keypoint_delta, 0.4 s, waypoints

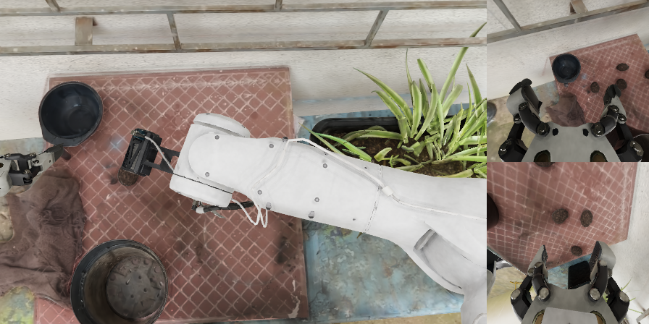R -67 784 204, -13 97 22, 30 -17 94, 85. L -352 705 231, 19 58 79, 97 -1 -23, 120. Camera 935, 0 97 26, 100 0 0

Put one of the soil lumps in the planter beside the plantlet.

R467533508517498484494508482
